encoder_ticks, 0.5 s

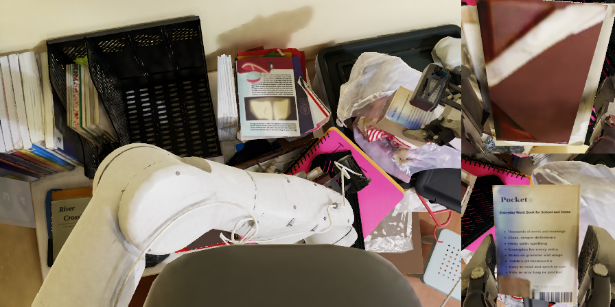R joints -41 -8 51 -101 -4 -44 60, 419 -338 308, 29 50 -82, 87 -49 0, 80. L joints -21 -117 39 -84 -44 35 -31, 280 -156 141, 23 -10 -97, -84 -53 -15, 106. Camera 188 11 1070, 21 -1 -98, -3 -100 0
1581,1956,2626,903,1998,1549,2730,80,1811,716,2489,1098,1552,2442,1695,106

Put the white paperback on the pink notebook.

1581,1956,2626,903,1998,1549,2730,55,1967,712,2429,1188,1805,2463,1561,88
